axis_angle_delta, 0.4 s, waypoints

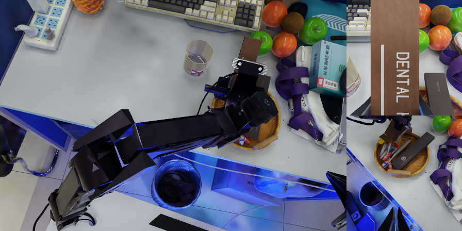R 256 -224 200, 50 60 -63, 79 -61 5, 0. L 452 0 117, 89 0 -46, 5 -99 9, 44. Camera 80 120 755, 32 2 -95, 32 -94 8

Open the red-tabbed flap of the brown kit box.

right position: -0.6 -0.1 0.1; rotation: 0.58 0.74 -0.34 3.9
left position: 0.2 0.5 0.9; rotation: 0.04 -0.80 0.60 1.9; gripper: 2.8
